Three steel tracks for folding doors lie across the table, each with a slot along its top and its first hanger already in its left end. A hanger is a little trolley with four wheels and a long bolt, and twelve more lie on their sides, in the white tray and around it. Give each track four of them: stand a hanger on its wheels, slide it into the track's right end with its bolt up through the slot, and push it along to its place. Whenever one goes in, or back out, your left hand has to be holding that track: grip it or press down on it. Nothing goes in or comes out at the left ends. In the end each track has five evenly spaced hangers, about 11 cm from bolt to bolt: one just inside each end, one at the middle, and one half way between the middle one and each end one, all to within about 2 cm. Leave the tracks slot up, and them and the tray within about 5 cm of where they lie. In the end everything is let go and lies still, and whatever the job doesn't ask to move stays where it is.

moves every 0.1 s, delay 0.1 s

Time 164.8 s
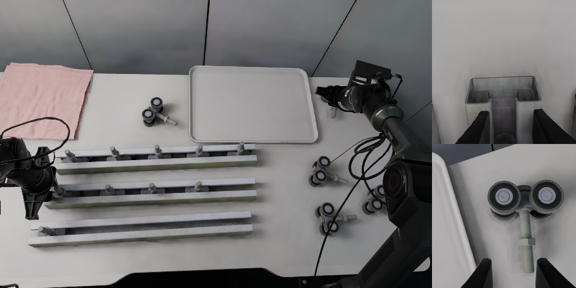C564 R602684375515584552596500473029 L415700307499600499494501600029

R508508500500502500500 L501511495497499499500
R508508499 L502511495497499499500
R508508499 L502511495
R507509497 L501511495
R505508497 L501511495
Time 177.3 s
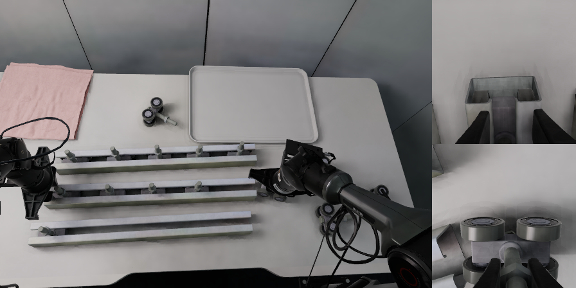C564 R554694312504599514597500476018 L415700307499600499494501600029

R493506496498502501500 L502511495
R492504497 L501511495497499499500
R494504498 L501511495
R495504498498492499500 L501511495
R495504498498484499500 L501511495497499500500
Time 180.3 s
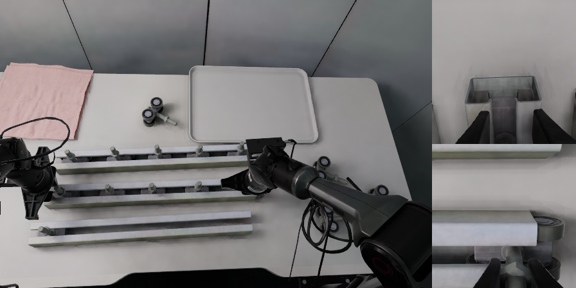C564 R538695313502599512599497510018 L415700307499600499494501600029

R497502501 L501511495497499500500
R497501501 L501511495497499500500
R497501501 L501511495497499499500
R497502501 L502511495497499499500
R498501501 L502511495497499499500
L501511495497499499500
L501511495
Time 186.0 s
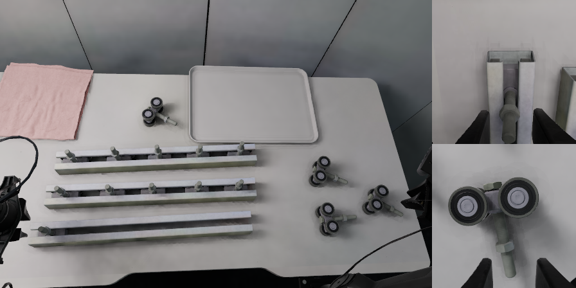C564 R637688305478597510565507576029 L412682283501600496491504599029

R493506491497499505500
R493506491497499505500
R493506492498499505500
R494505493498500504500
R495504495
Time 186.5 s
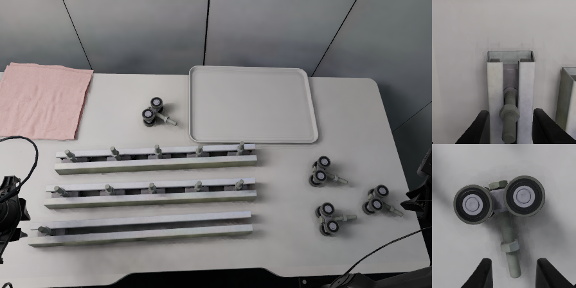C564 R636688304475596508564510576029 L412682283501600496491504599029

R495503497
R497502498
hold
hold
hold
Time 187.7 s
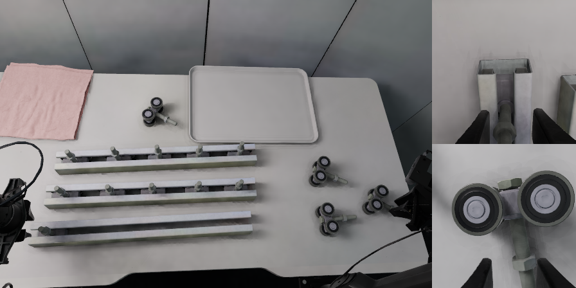C564 R634701302472596506564514576029 L412690284500600498493502600029

R500523506502499497500 L501523497
R500515505 L502515496
R501507505501500498470 L502508496
R501503505501500499470 L503506495
R500501504501500499482 L503505494
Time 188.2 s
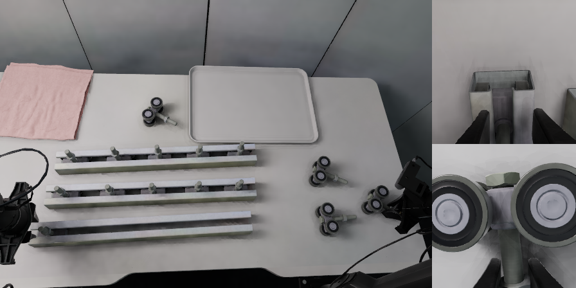C564 R634707302473596507564512576018 L411695284500600499493501600029

R500501504501500499482 L503505494
R500501505501500499482 L503505495
R500493505 L502507496
R500484504 L502508498
R491474503498502499490 L501510499
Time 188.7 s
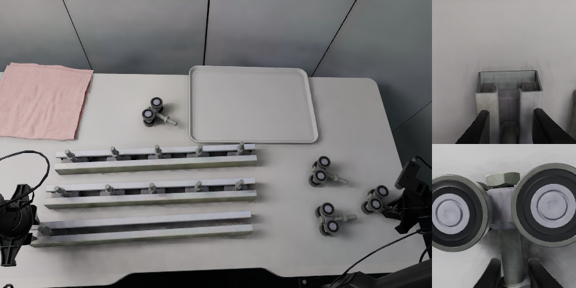C564 R633707303473596507563512576018 L412697283500600497493503600029

R483465501496504498490 L501511499
R473463497493507497490 L501511500
R466466493490509497490 L501511500
R464470488489510496490 L501508500
R464472486489511495490 L501508500
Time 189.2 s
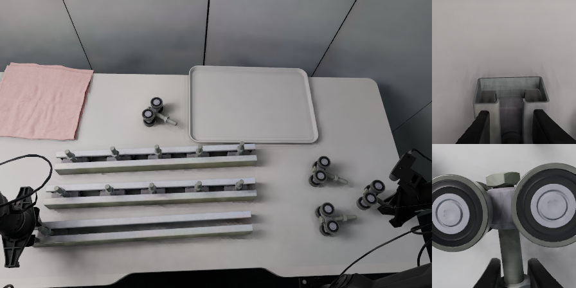C564 R622696301477597499571517569018 L412700283500600497493503600029

R466474483490512493490 L501508500
R467475481491513491490 L501508500
R468476479492514490490 L500507500
R469478478493515489490 L500507500
R467483482495515492490 L501506500
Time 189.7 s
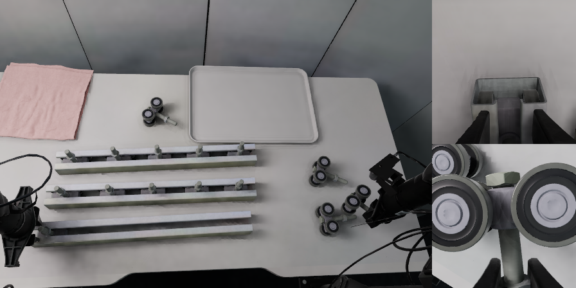C564 R608688293487598488583517553018 L411700283500600498493502600029

R464487486496515494490 L501506500
R462490489498514496490 L501506499
R462492489499514497490 L501506499
R462493487499514497490 L501507499
R462494485499514498490 L501507498
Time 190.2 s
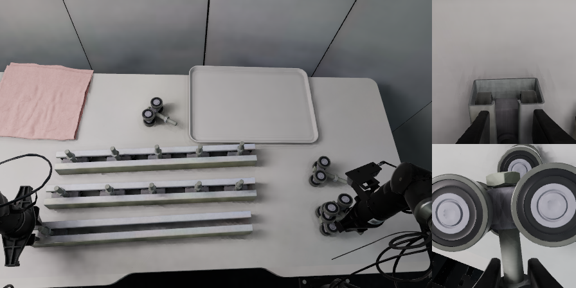C564 R591686286491598484592514537018 L411700284500600498493502600029

R463495482498515498490 L501506498
R464497480498515499490 L501506498
R463500482494515501490 L502506498
R462502485491515503490 L502507498
R460504488487514504490 L502507498
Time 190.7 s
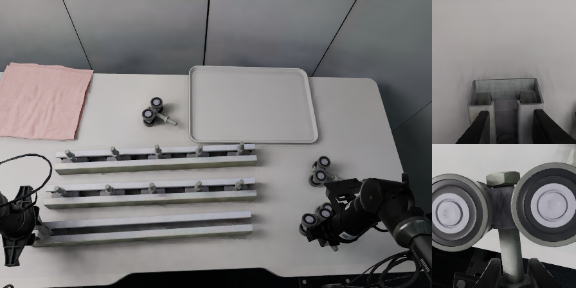C564 R576686277489597478597515518018 L411700284500600498493502600029

R459506489483514505490 L501506498
R459506486481514503490 L501506498
R459505485480514502490 L501506498
R460503484480514499490 L502506498
R461503483479513498490 L502506497
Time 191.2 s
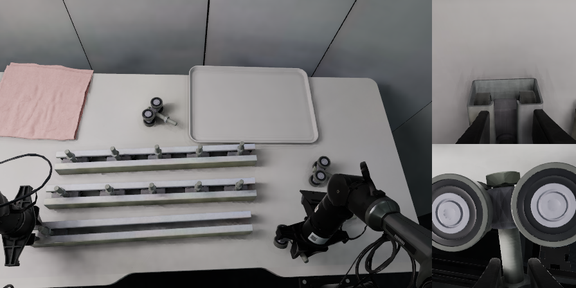C564 R560691270481587455598519495018 L411700284500600499493501600029

R469505485482511495490 L502507497
R476508488484509493490 L502507497
R486510494489505493490 L502507497
R493511499493503493490 L502507497
R497504505502501494522 L502506497
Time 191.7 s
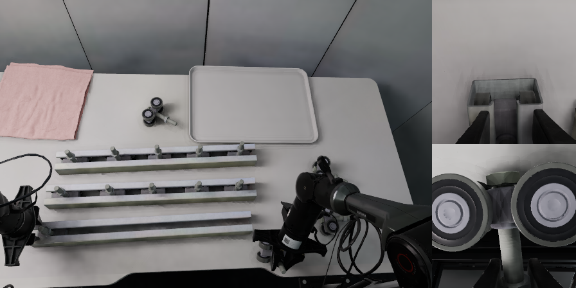C564 R552695264483578440598507482018 L411700284500600499493501600029

R498497509509501495522 L502506498
R501495514517500495517 L502507497
R503493517523499494500 L502507497
R505494517525499493500 L501506497
R506495517526499493500 L501506498
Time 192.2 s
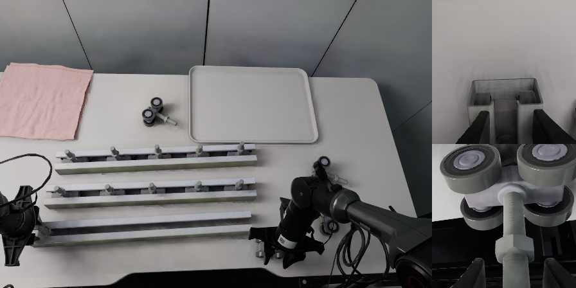C564 R551694268489590457598504483039 L411700284500600499493501600029

R506496518526499493500 L502507497
R505496519526499493500 L502507497
R504496518525500494500 L502506498
R503496517523500495500 L502506497
R503497515520500496500 L501506497
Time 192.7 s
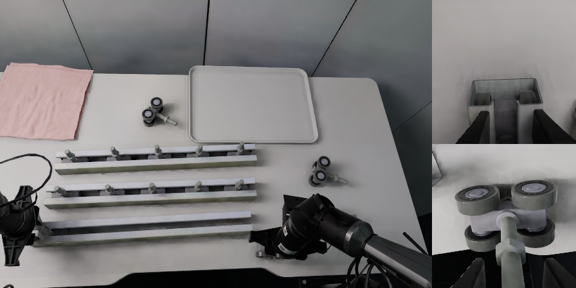C564 R552693273498599489599501487039 L411700284500600499493501600029

R502497515518500496500 L502507497
R502496515518500497500 L502507497
R501495514517500498500 L502507497
R500495512513500499500 L502507497
R499496510510500500500 L502506497
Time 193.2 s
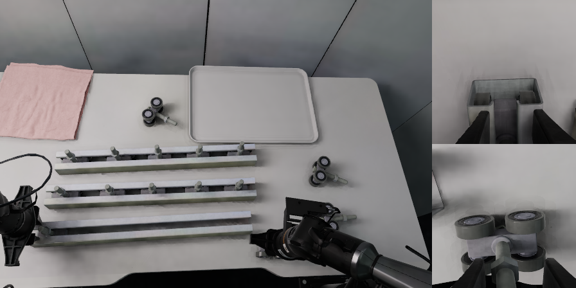C564 R554692277504599510599498487039 L411700284500600499493501600029

R498497507506500500500 L502506498
R498497505504500501500 L502507497
R499497505503500501500 L502507497
R499497504503500501500 L502506497
R499497504503500501500 L502506497
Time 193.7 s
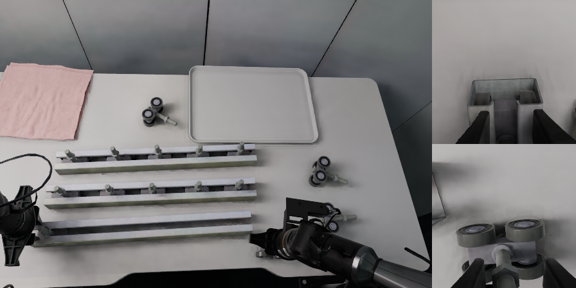C564 R554692278504599513599498487039 L411700284500600499493501600029

R499498503 L502507497
R499499502 L502507497
L502507497
L502507497
L502506497
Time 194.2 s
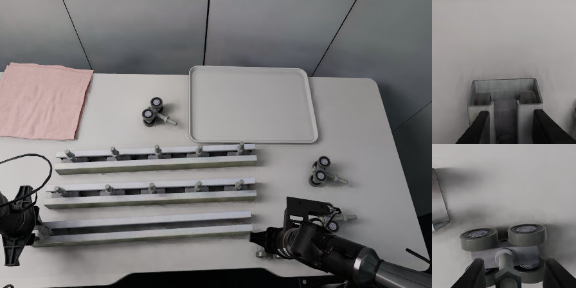C564 R553692279503599515599499487039 L411700284500600499493501600029

L502506497
R498505498500497500490 L502507497
R496511497500495500490 L502507497
R495516495500493500495 L502507497
R494519494499493500500 L502507497
R496513496499495499470 L502506497
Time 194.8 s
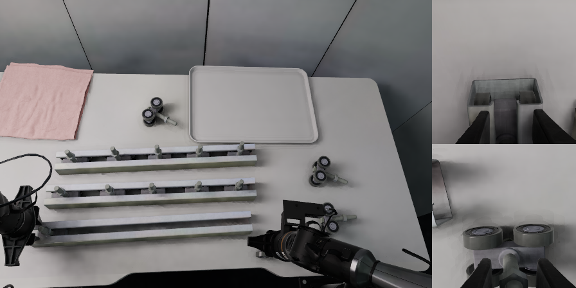C564 R552695277501599516600500494030 L411700284500600499493501600029

R498507498499498499470 L502506497
R500503500500499499483 L502507497
R500503500499500499483 L502507497
R500503500499500499483 L502507497
R500500503499501499490 L502507497
R500495507499503500490 L502506497
R499493516499507500490 L502506498
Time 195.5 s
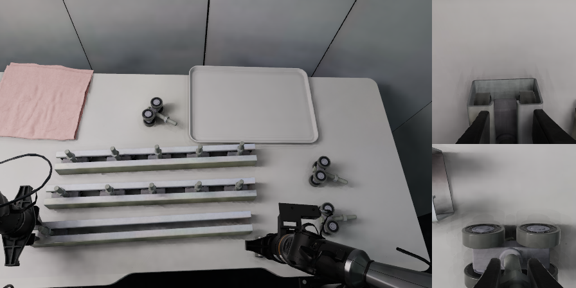C564 R552696277501599516600500495018 L411700284500600499493501600029

R498492522499510500490 L502507497
R496491525500510501490 L502507497
R497492519500507501490 L501507497
R498494516500506501490 L501506497
R500495514499505500490 L502506497
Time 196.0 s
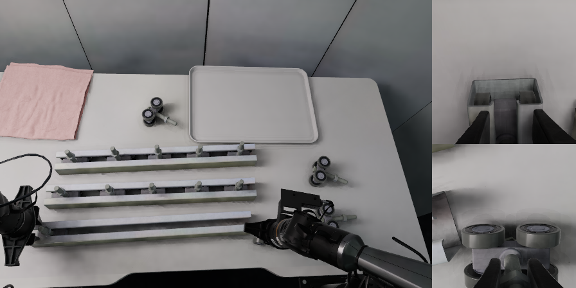C564 R551695285503599515599500484018 L411700284500600499493501600029

R500495513499504500490 L502506497
R500494513500504501490 L502507497
R499495512500504501490 L502507497
R499495512500503501490 L502507497
R500495511 L502507497
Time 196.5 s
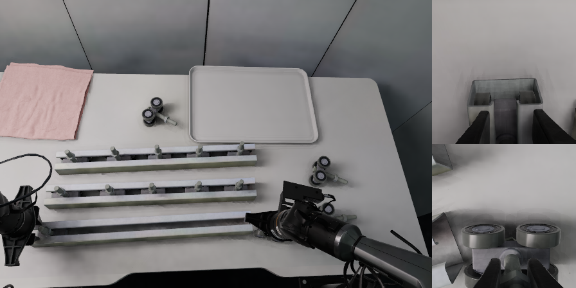C564 R552694289503599514598500479018 L411700284500600499493501600029

R500495509 L502506497
R500496507 L502506497
R499496505 L502507497
R498496504 L502507497
R497496504 L502507497
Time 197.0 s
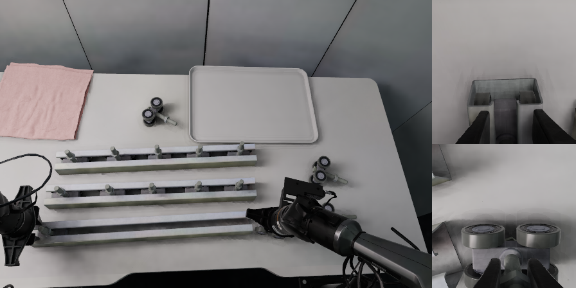C564 R552694290504599514598500478018 L411700284500600499493501600029

R497496504 L502507497
R498496503 L502506497
R500498502 L502506497
L502507497
L502507497
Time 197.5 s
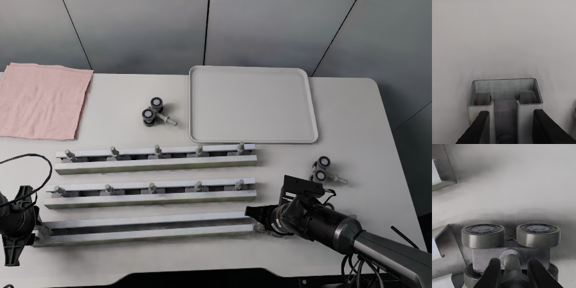C564 R552694291503599514598500478018 L411700284500600499493501600029

L502507497
L502507497
R498502500501503501508 L502506498
R496504500501505502500 L502506497
R494505500502505502500 L501506497
R493505499502504501500 L501507497
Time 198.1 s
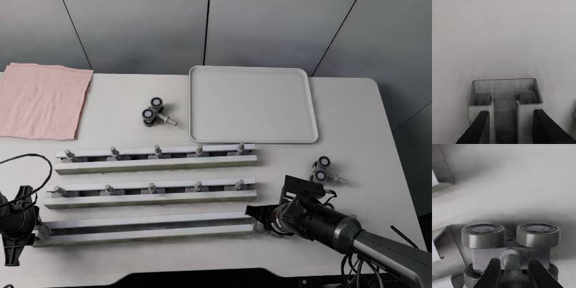C564 R552694291503599514596501473018 L411700284500600499493501600029

R492504499 L502507497
R492503499 L502507497
R493502500501491500500 L502506497
R492500501501482500500 L502506498
R492500502501479500500 L502507497
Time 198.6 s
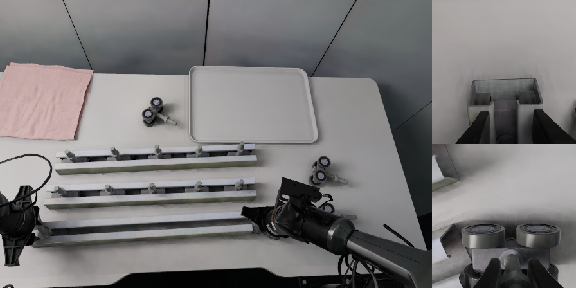C564 R549695290503599515598500478018 L411700284500600499493501600029

R492500503501480500500 L502507497
R491500503501485501500 L502506497
R490500503501488501500 L502506497
R491501502500491501500 L502507497
R490501502500493500500 L502507497
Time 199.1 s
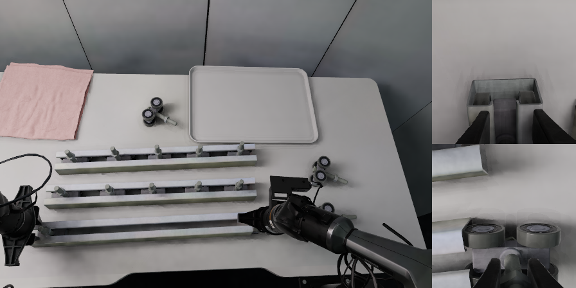C564 R547695291500599515600500499018 L411700284500600499493501600029

R489500502501494501500 L502507497
R488500502501494501500 L502506497
R490499502501495501500 L502506497
R489499503501496501500 L502506497
R488499503501497501500 L502507497
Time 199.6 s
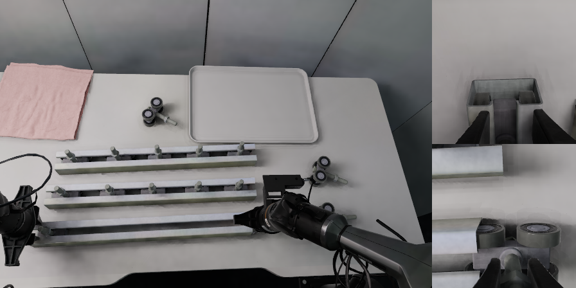C564 R545695292500599515600499505018 L411700284500600499493501600029

R488499504501497501500 L502507497
R487499503501498502500 L502506497
R488499501 L502506497
R488499501 L502506497
R488499501 L502507497
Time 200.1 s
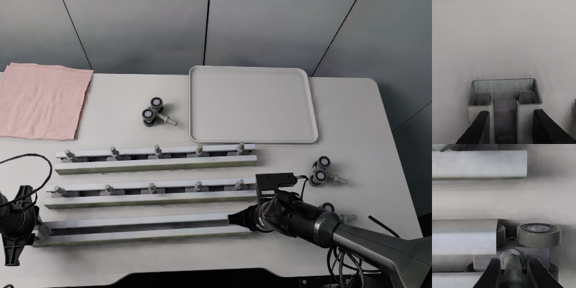C564 R541695292499599515600500509018 L411700284499600499493501600029

R487499500 L502507497
R489499500 L502506497
R489499500 L502506497
R489500500 L502506497
R490500500 L502506497
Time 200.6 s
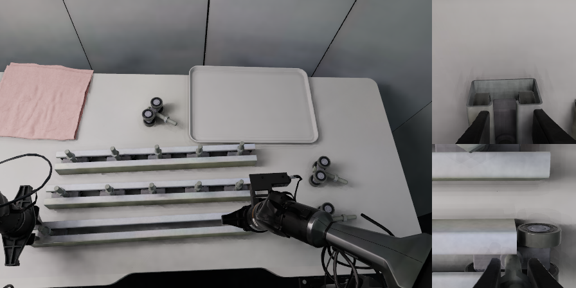C564 R537695292498599515600500509018 L411700284499600499493501600029

R490499500 L502507497
R490499500 L502507497
R491499500 L502506497
R493499500 L502506497
R496499500 L502506497
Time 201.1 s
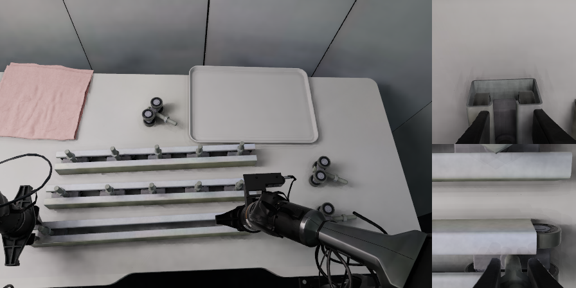C564 R534695292498599515600501508018 L411700284499600499493501600029

R497499500 L502506497
R497500501 L502506497
R498500500 L502507497
R498499501 L502507497
L502506497
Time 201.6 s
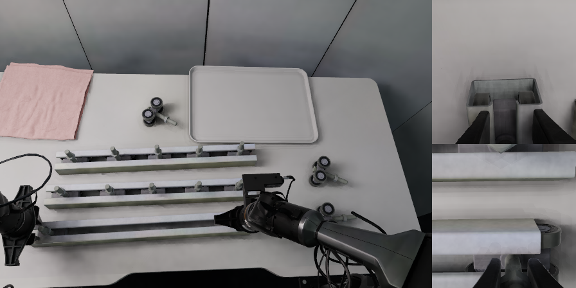C564 R534695292498599515600501508018 L411700284499600499493501600029

L502506497
L502506497
R493499500501499500514 L502506497
R487499500 L502506497
R477500498503498500496 L502506497
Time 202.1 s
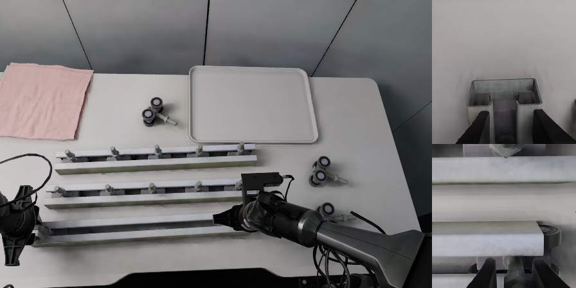C564 R531694293497598517600502509031 L411700284499600499493501600029

R470503496503497499491 L502507497
R463503496504496499500 L502507497
R461503496504495499500 L502506497
R461504495504496499500 L502506497
R461504495505496498500 L502506497
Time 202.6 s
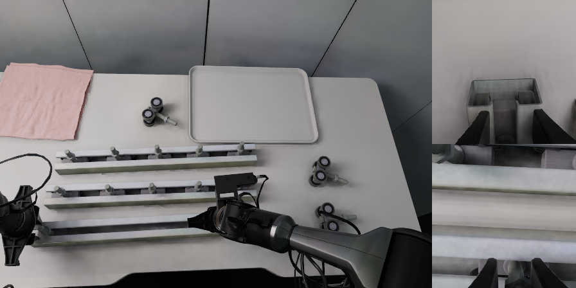C564 R515693292494597524599502516022 L411700284499600499493501600029

R461504495505496498500 L502506497
R462504495504496499500 L502506497
R462505495504496499500 L502506497
R462505495504496499500 L502507497
R461505494504495499500 L502507497
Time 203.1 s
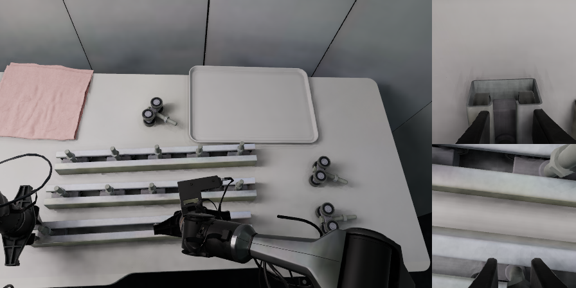C564 R497692292492594532598501522022 L411700284499600499493501600029

R461505494504495499500 L502506497
R462506494505495498500 L502506497
R461506495505495499500 L502506497
R461506495505495499500 L502506497
R461506495504496499500 L502506497
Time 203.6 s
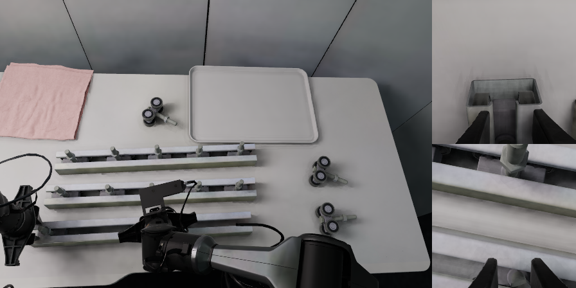C564 R478692290488591539595500530022 L411700284499600499493501600029

R462506495504496499500 L502506497
R461505495504495499500 L502506497
R462506495505495499500 L502506496
R462506495505494499500 L502506497
R465506494505494499500 L502507497
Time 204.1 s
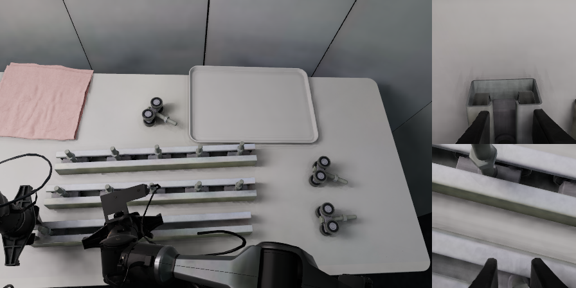C564 R460692289483588545594501534022 L411700284499600499493501600029

R468506495504494498500 L502507496
R474506495503495498500 L502506497
R479507495502495498500 L502506497
R485507496502496498500 L502506497
R488507497502497497500 L502506497
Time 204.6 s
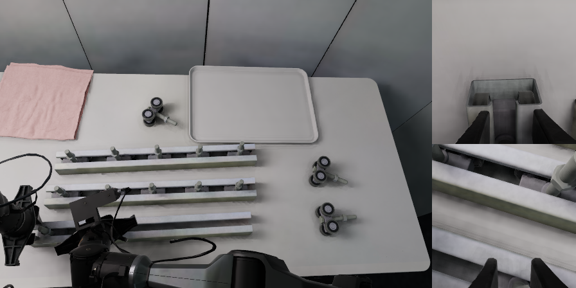C564 R447692288479585548592500539022 L411700284499600499493501600029

R492506496501497497500 L502506497
R495506496501497497500 L502506497
R499497494500498499500 L502506496
R502488492 L502506497
R504475491501498501500 L502507497
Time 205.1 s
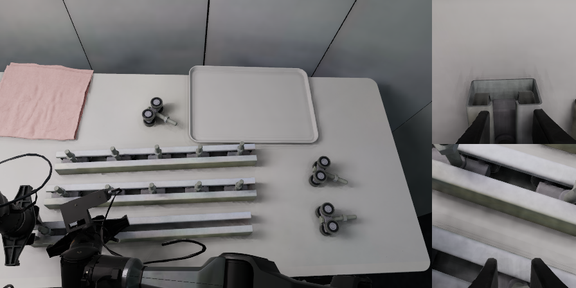C564 R445691288479584549591499541022 L411700284499600499493501600029

R506463490501497502500 L502507496
R511464503501494502507 L502506497
R516472517502492501507 L502506497
R519486529501489499500 L502506497
R521497540500488497500 L502506497
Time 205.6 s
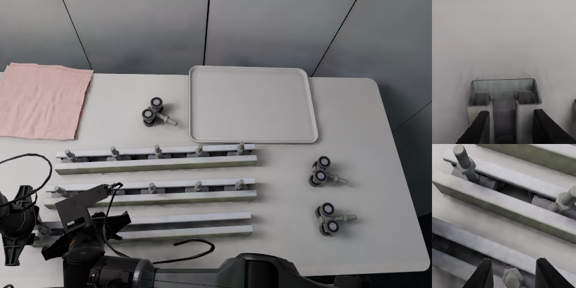C564 R448677289471582549588502548029 L411700284499600499493501600029

R521505543498486497500 L502506497
R520510542496486497500 L502506497
R519510539496486498500 L502506497
R519508538497486499500 L502506496
R520505537499487501500 L502506496
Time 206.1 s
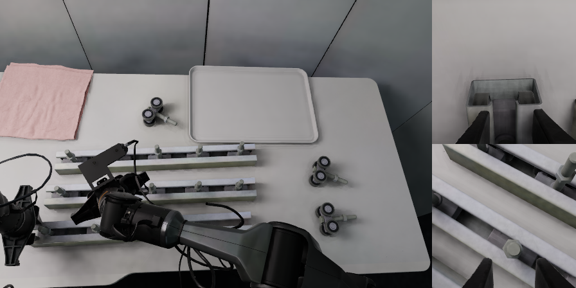C564 R455679307466585540578502562029 L411700284499600499493501600029

R520503538500488502500 L502507496
R521501538502490503500 L502507496
R522499537503491504500 L502507496
R523498536504492504500 L502506497
R524497536505493504500 L502506497
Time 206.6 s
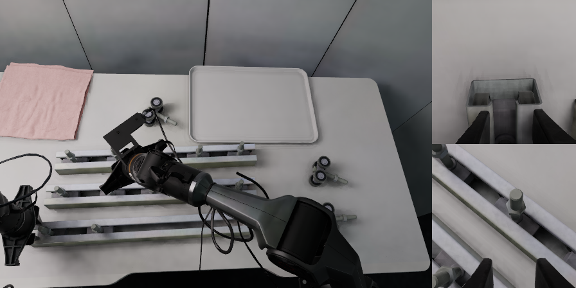C564 R463679323458583536569503573029 L411700284499600499493501600029

R525497536505495504500 L502506497
R526497536506496503500 L502506497
R526502536504495502500 L502506496
R525508535502494500500 L502507496
R524514535500492500500 L502507496
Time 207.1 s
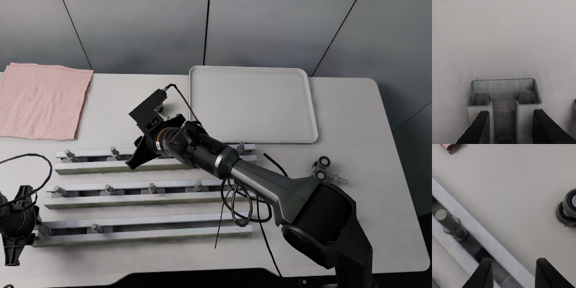C564 R473678338452579538563501578029 L411700284499600499493501600029

R522519535499492500500 L502507496
R520520535499491501500 L502506496
R519518532499491501500 L502506497
R515514523500493501500 L502507497
R513511519500494502500 L502507496
